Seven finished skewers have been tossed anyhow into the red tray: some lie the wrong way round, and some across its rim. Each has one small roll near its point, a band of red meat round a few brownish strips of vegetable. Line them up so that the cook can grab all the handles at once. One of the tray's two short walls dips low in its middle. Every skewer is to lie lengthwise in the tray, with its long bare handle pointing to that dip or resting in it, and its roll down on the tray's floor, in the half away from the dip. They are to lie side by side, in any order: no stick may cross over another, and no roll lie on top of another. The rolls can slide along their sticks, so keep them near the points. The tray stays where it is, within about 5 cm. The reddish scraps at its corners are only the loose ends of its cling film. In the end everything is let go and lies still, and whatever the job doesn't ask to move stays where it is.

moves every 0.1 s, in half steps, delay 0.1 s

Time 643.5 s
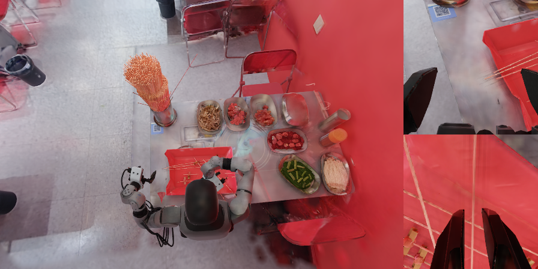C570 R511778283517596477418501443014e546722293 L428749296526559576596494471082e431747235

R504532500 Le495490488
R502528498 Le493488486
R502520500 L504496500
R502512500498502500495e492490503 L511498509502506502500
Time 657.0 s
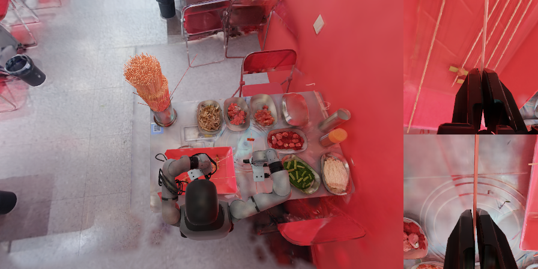C570 R566751299513599493401513499002e576697268 L500768300495599515449484584002e469697288

L471490520492406505500e490504501
L473492518492404505500
L475492516492406503500
L479494513492406503500
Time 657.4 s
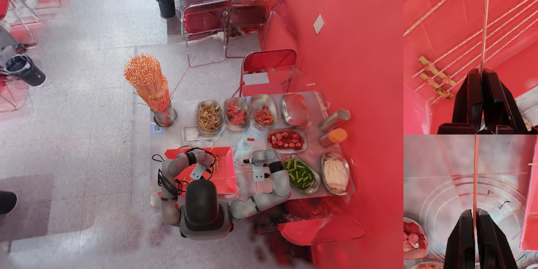C570 R566751299513599493401513499002e576697268 L496767303485599506413483546002e468697288

L481494511494406502500
L484498507494404502500
L486500505496404502500e476510502
L490502497496406502500e476510504
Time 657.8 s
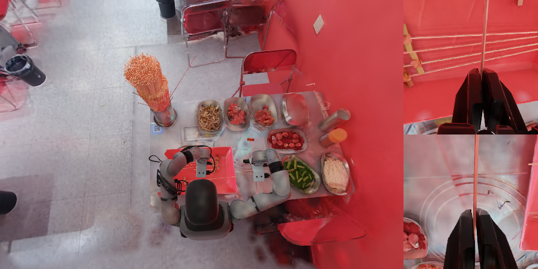C570 R566751299513599493401513499002e576697268 L492767306482598494402482493002e466697288

L497504490496408500500
L503504486496408502500
L503510482496406502500
L507512480496406504500
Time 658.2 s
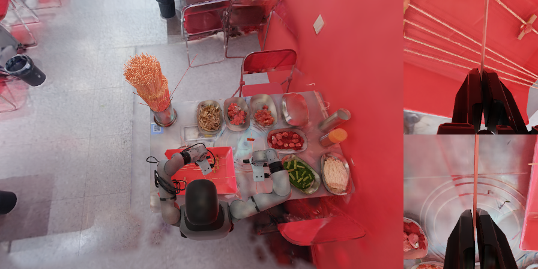C570 R566751299513599493401513499002e576697268 L491768304488598482425479437002e464699289

L508514475496408504500
L510516471496410506500e496522506
L510520467494410506500e493532509
L514528471494422504500
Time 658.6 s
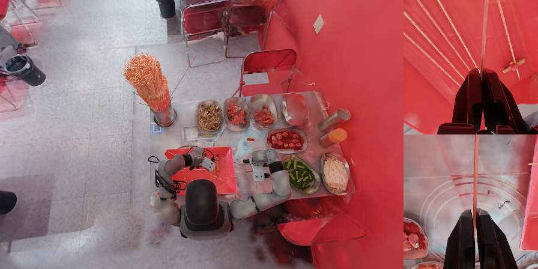C570 R566751299513599493401513499002e576697268 L492773300496597476470475408002e464702289

L513532477496434502500
L511540485498456500500
L509542491498472500500
L508534499500488500500
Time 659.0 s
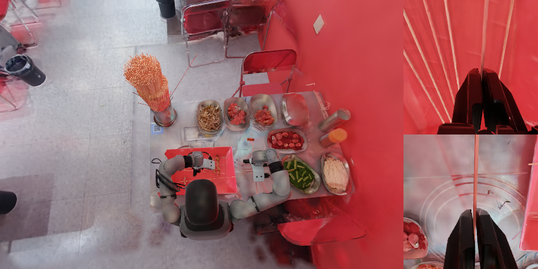C570 R566751299513599493401513499002e576697268 L493779297501596473498473404002e463708291

L508526501
L504512506
L504504504
L502500504
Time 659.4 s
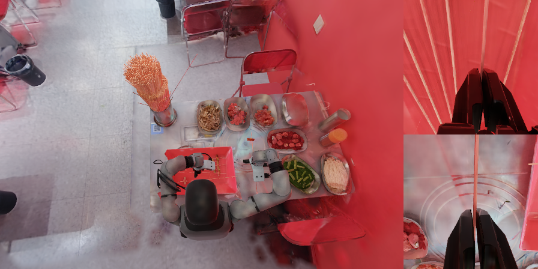C570 R566751299513599493401513499002e576697268 L493783296502596473502473404002e464712291

hold
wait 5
L502504500
L502510498
L502520498
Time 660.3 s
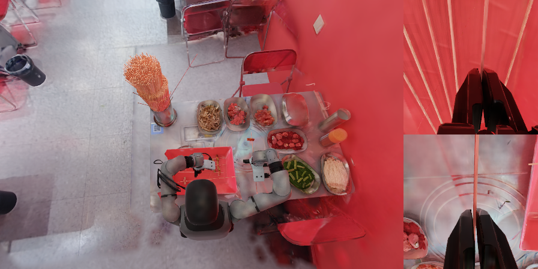C570 R566751299513599493401513499002e576697268 L494784296502596473501473404002e464712291

L500526498502500502500
L500524500
L498518502
L498510502
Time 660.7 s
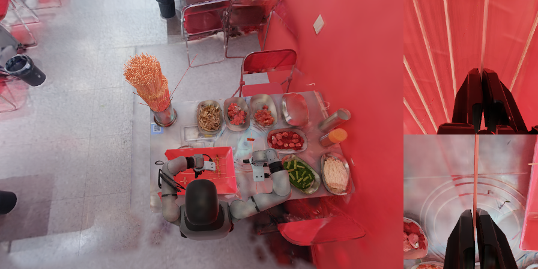C570 R566751299513599493401513499002e576697268 L494788296502596473502473404002e465715291

L498506502
L498502502500500500514
L498502500500500500511
L498494500500502500506
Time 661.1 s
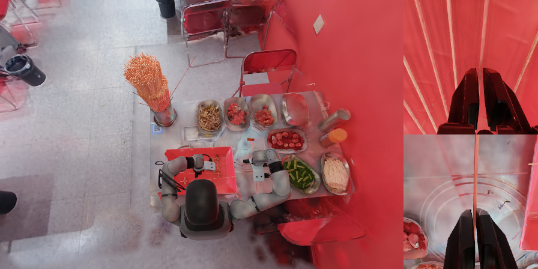C570 R566751299513599493401513499002e576697268 L494789296502596474502474404013e465715291

L498486502500504500500
L502474502502522502500
L504470500502536502500
L505472492504562502500
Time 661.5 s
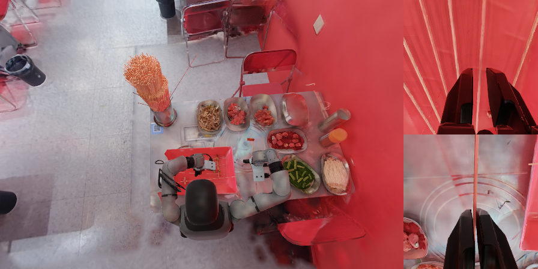C570 R566751299513599493401513499002e576697268 L494786297500597475496475403013e466713291

L505478486502578500500
L507482482504592500506
L507486480504598500506
L509488479504600500500e506490498
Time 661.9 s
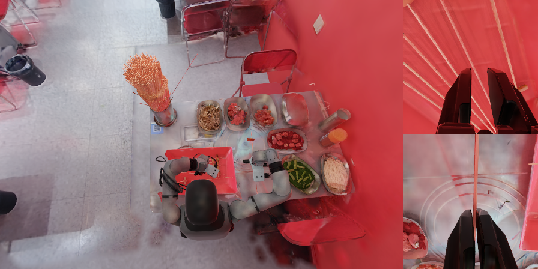C570 R566751299513599493401513499002e576697268 L496781295490597480453477415016e468708291

L509490481504600500500e502494498
L511490485504600496500
L513488485504602496500
L509490485502602496500
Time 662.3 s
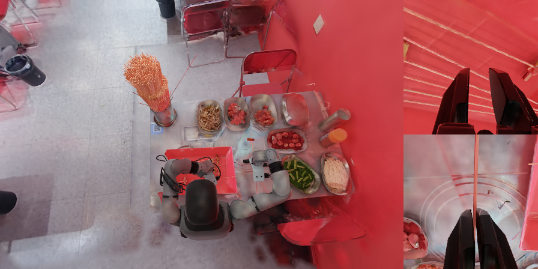C570 R566751299513599493401513499002e576697268 L499779291482598492410481462018e470705290

L507492484500602496500
L505492486500602496500e492498501
L507494486500602496500e492502501
L509492487498602496500
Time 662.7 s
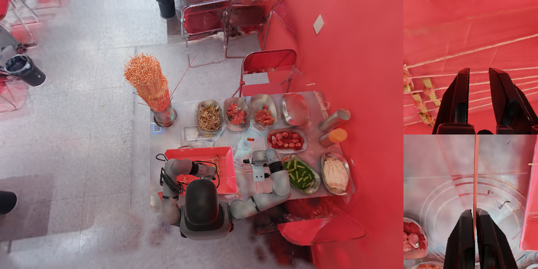C570 R566751299513599493401513499002e576697268 L500778289484599503403484520018e470703290

L509492489498602496500
L507494491496602496500
L508494493496600496500
L506496494496598498500e502512502
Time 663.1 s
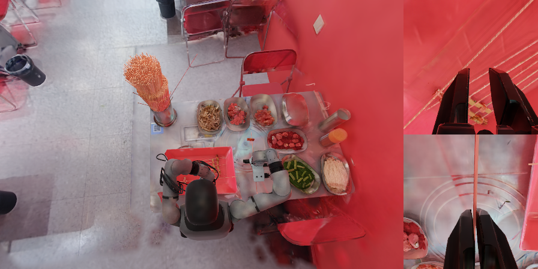C570 R566751299513599493401513499002e576697268 L501777287491599508432487572018e471703290

L506496496496598500500e502518504
L506500500496584500500
L504502504498572502500
L502506502498548500500
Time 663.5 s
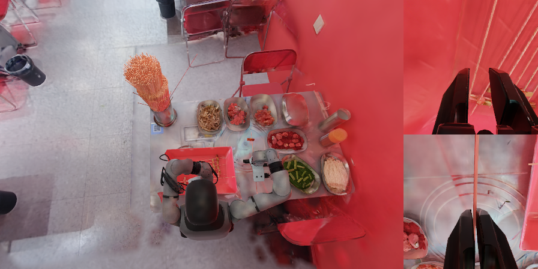C570 R566751299513599493401513499002e576697268 L502777286495600509473490596018e471705290

L502508502500530500500
L502506502500514500500
hold
hold
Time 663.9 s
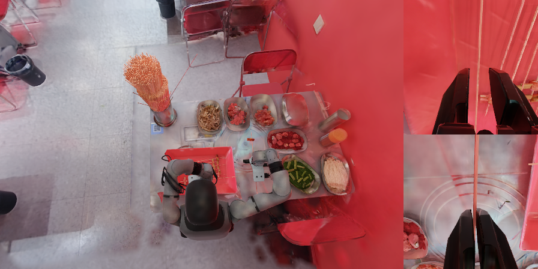C570 R566751299513599493401513499002e576697268 L502778286496600509490491599018e472706290

hold
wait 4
L500504500500500498495
L500510500500498498495
L500520502
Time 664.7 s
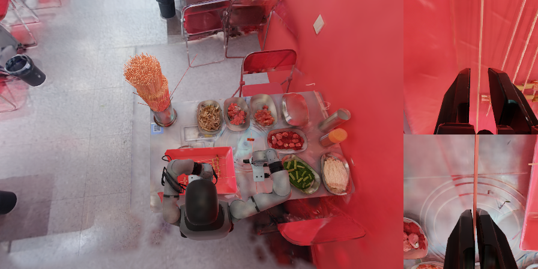C570 R566751299513599493401513499002e576697268 L502778286497600509491491599015e472707291

L500528504
L501532508
L501530510
L499524508
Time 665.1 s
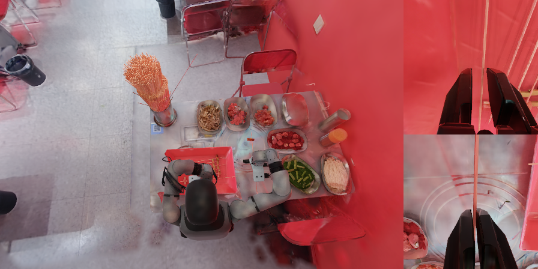C570 R566751299513599493401513499002e576697268 L502783286498600508490492599014e472711291

L496516506
L498510504502500500495
L498506502502500500495
L498504500500500500495
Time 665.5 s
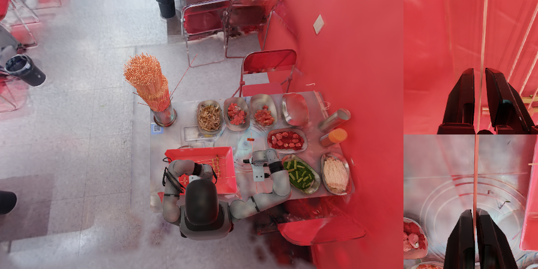C570 R566751299513599493401513499002e576697268 L503785287498600509490491599008e472713291

L498502500500500500495
L496490502
L496478504
L493456510500492502500
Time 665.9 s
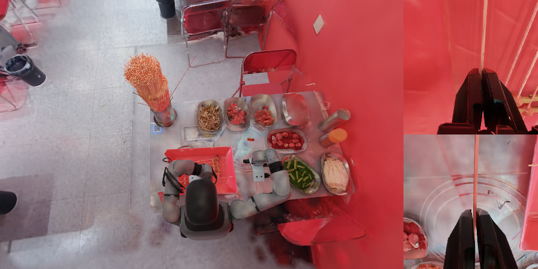C570 R566751299513599493401513499002e576697268 L502785288498600509490490599002e472712291

L491440511498482500500
L481434513498462502500
L473438516498444502500
L469452514494424504500
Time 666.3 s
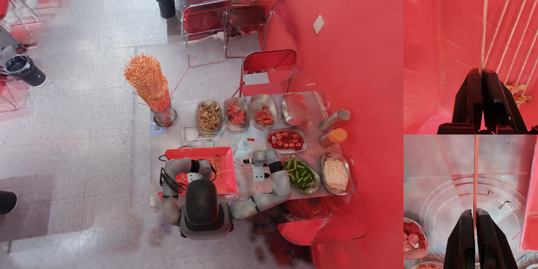C570 R566751299513599493401513499002e576697268 L499773292495599510472489595002e468703290

L463466516494410504500
L463474516494404504500e467480492
L463474516496402504500e463484492
L467476514496400502500
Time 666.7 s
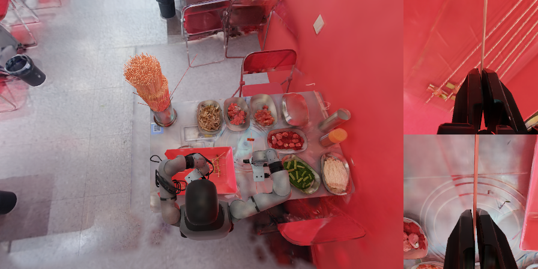C570 R566751299513599493401513499002e576697268 L494768295489599505432489572002e464698288

L471478514494402502500
L475484510494402500500
L478486505494402500500
L480490503494400500500
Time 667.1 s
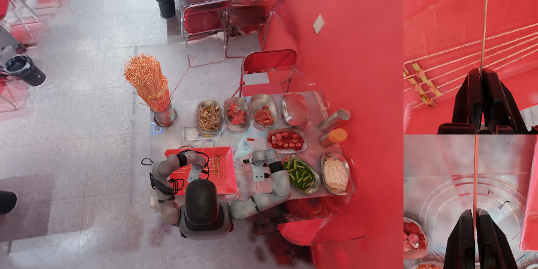C570 R566751299513599493401513499002e576697268 L489765298488599496403489523002e458696287

L484494499494400500500e465504492
L488498497496400498500e465508492
L496500494498402496500
L501502490498404496500
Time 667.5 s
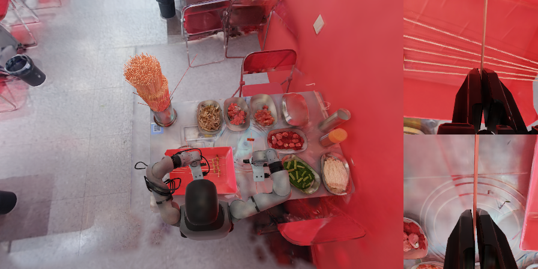C570 R566751299513599493401513499002e576697268 L486764298493599488407489464002e453695285

L503506488500402496500
L505510484500402496500
L505514482502402498500e488518503
L507520482502406498500e489532509
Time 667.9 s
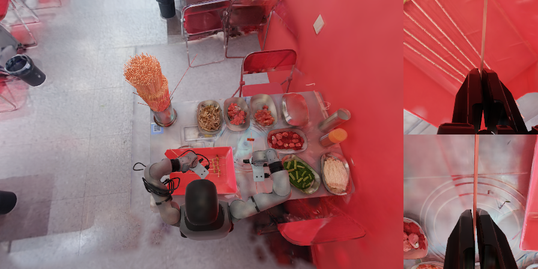C570 R566751299513599493401513499002e576697268 L487766297504599487442491419002e451696284

L507524480502412498500
L507532486504432500500
L505546486502448500500
L503554492500470500500
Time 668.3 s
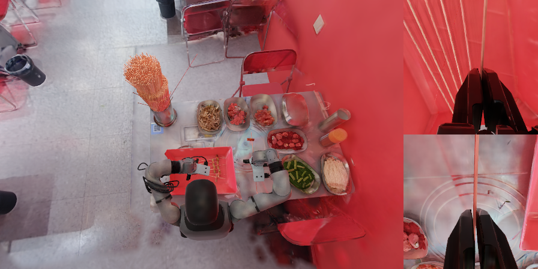C570 R566751299513599493401513499002e576697268 L488772294510599492487493401002e450703286

L502556500502482500500
L502542504502494500500
L502532504
L500514506e498520502
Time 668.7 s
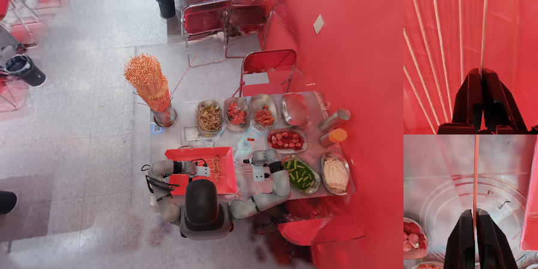C570 R566751299513599493401513499002e576697268 L489782292511599492498492400002e451710288

L500506504e496514500
L500498506
L502496506
L502496504
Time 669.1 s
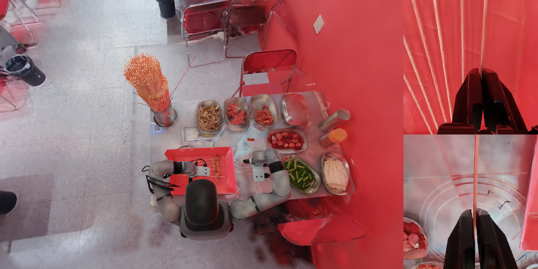C570 R566751299513599493401513499002e576697268 L488783293511599493498493400002e450712288

L502496502
hold
hold
hold
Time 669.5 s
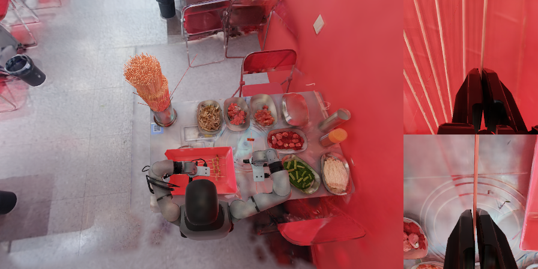C570 R566751299513599493401513499002e576697268 L489783293511599493498493400002e450713288

hold
L498504500
L494510500502500502500
L492518501
L490524499
L492524497
L494520496500500502500
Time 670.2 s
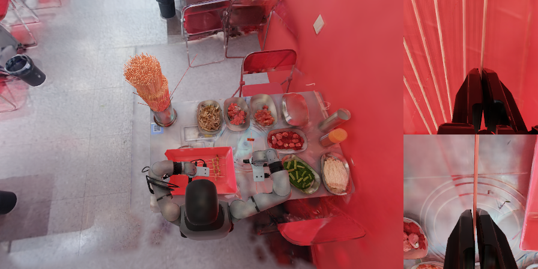C570 R566751299513599493401513499002e576697268 L488785293511599493498494400002e450714288

L496514498
L498508498
R490496503500502500500 L498506498498500502508
R482494505498506500500 L498504496498502502508
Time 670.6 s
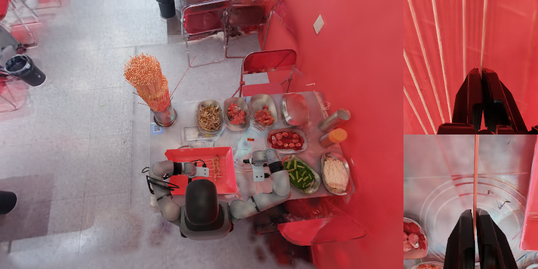C570 R566751299513599493401513499002e575697269 L487787293510599494498494400002e450715288

R453496511494516500500 L496494498498500502506
R429498517490526501500 L492484499
R399508521486540503500 L472464502500498500500
R383516522484548503500e444484564 L456450501
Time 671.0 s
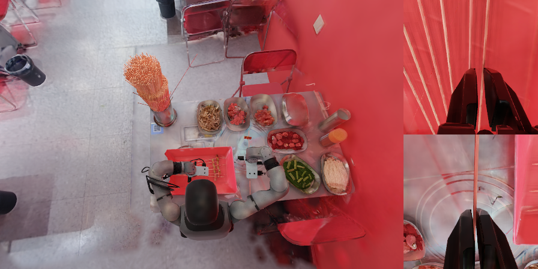C570 R557751302513598488401514508002e572696273 L486785294509599495499495400007e448713287

R375522522484558503500e434486564 L428440499502498496500
R375526520484562503500 L408440498504498496500
R377534512484568505500 L387444495504494498511
R373532514490568505500 L383448494502496500511e419484391
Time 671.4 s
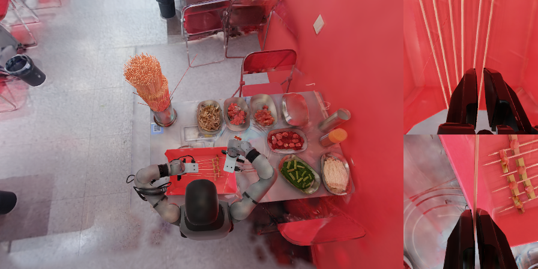C570 R534755305506597475408515535002e561695285 L471773296512599499506499400010e436705277

R372536504492572505500 L375450492502490502506e432500384
R374536498494574504500 L375448494504486506500
R377540486496576502500 L375446494507482508500
R380544476498578498500 L373450488503478510500
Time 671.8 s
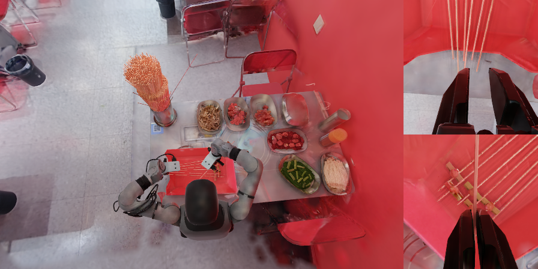C570 R508764304491595470432516572002e546698292 L446761295511599505517503402018e424703255

R385546463498578496500 L379456488501474512500
R391548459498580494500 L393460489501476512500
R399550452497578492500e424564505 L421472493499482510500
R403550454497578490500e424578495 L444478498501486508500
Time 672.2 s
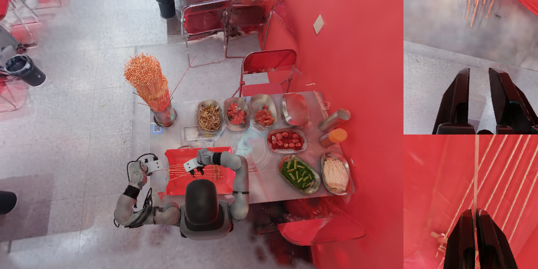C570 R488774295481595474471520593002e531706294 L427754293505600508533506406018e422705244

R419540461499564492500 L472490500500494504500
R438534474502554494500 L488496499
R463526488502536496500
R478518493500520498500
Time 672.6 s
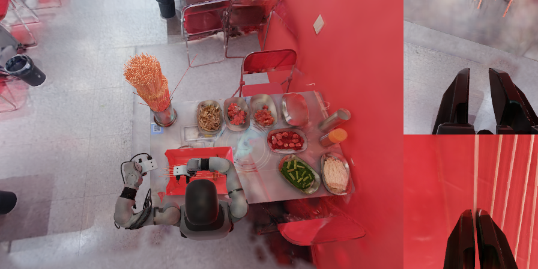C570 R476782287478595478504523597002e521716293 L424753293503600508536506407018e422705243

R490506505502508500500
R494502502
R496498500
R496498500
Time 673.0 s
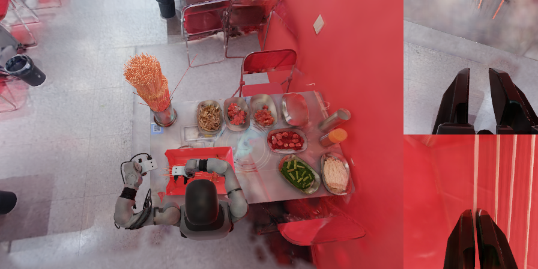C570 R475784288478595480508522597002e520719292 L424753293503600508535507407018e422705243

R496498500
R496496500
R498496500
hold
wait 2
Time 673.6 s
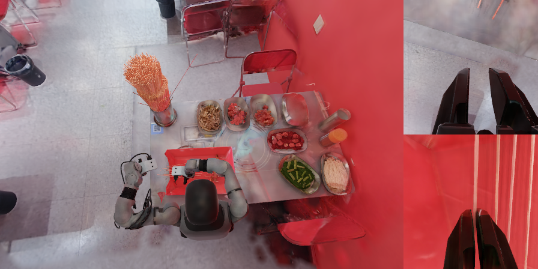C570 R475783288477595481508522597002e520719292 L424753293503600508535506407018e422705243

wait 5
R498504498
R498510498
R498516498500498500500
R500522496
R500522498
R500520498
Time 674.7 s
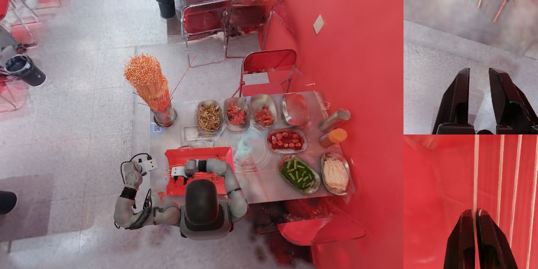C570 R474785288477595480507522597002e519719291 L424753293503600508535506407018e422705243

R500514498
R502512498
R502508498500500498511
R502506498500498498511
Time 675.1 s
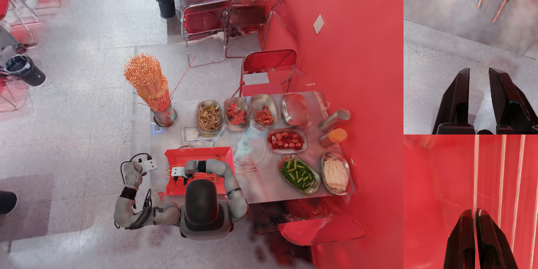C570 R474787288477595480507522597004e519720291 L424753293503600508535506407018e422705243

R506496502500498498508
R510486505
R533466510500496498500
R551452509496494496500
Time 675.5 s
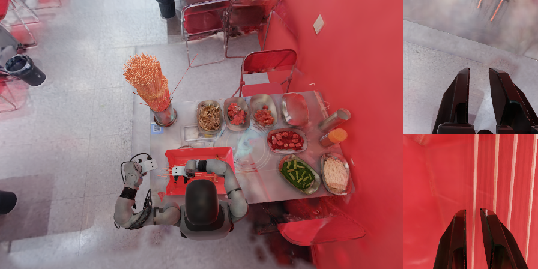C570 R476785289478596481507521598012e521719292 L424753293503600508535506407018e422705243

R585440511493492492500
R604438503491488493500
R623440504491486491519
R631444506493486490519
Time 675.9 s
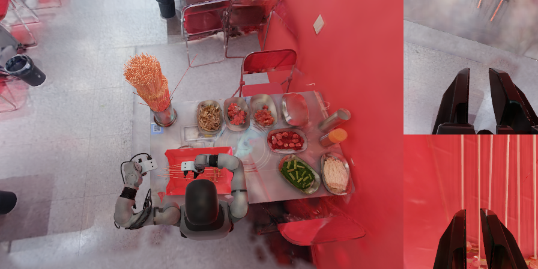C570 R492775293482596478506523597016e534710295 L424753293503600508535506407018e422705243

R637452511497488490510e609456479
R639456513499492490500e610462465
R635462515503494492500
R635464517506498494500
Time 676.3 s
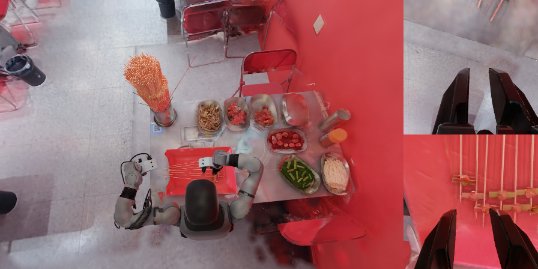C570 R516765296487596476504525597030e554702290 L424753293503600508535506407018e422705243

R638470519508502495500
R640476521510506495500
R626484520510506495500
R614488523510508495500
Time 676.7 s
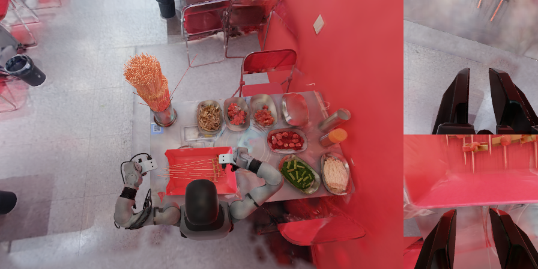C570 R544759300488598483511519598030e570696276 L424753293503600508535506407018e422705243

R586492521508508497500
R561496514506506498500
R532500506
R518502503
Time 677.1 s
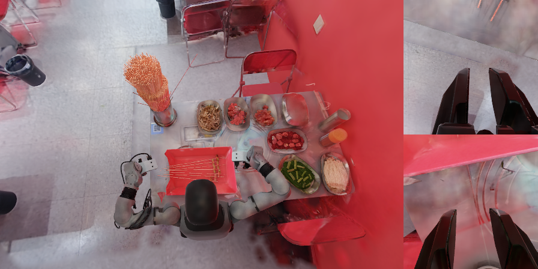C570 R555757303487599488514513598030e575696269 L424753293503600508535506407018e422705243

R508504499
R508504499
R508504497
R508504497
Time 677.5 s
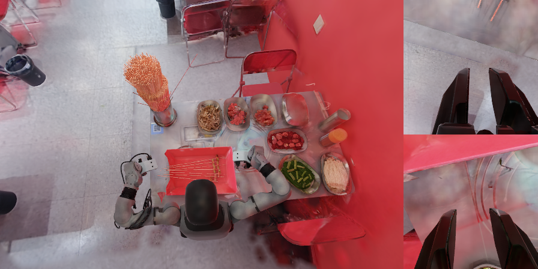C570 R555757303488599488514513598030e575696269 L424753293503600508535506407018e422705243

R506504500
hold
hold
hold
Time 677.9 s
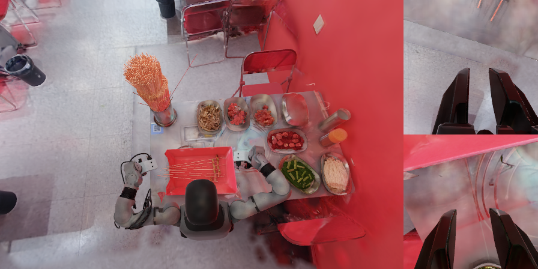C570 R556757303488599488515514598030e575696269 L424753293503600508535506407018e422705243

hold
hold
hold
hold
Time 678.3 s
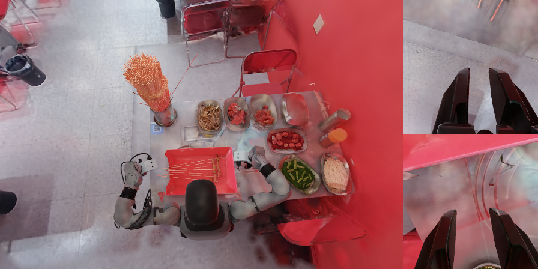C570 R556757303488599488515514598030e575696269 L424753293503600508535506407018e422705243

hold
hold
hold
hold
